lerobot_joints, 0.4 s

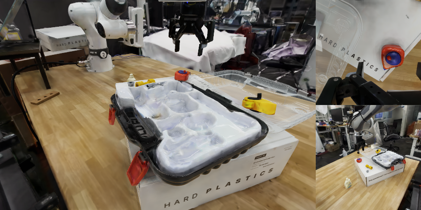R joints -13 33 5 -91 -1 124 -12, 690 -92 214, 1 3 -100, -6 100 3, 78. Camera 196 -368 330, 67 55 -50, 64 -77 0
{"j1.pos": -12.6, "j2.pos": 33.0, "j3.pos": 5.4, "j4.pos": -90.8, "j5.pos": -0.7, "j6.pos": 124.5, "j7.pos": -12.5, "grip.pos": 93}

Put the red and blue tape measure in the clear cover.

{"j1.pos": -10.2, "j2.pos": 33.8, "j3.pos": 4.8, "j4.pos": -88.8, "j5.pos": -2.7, "j6.pos": 122.5, "j7.pos": -9.2, "grip.pos": 92}
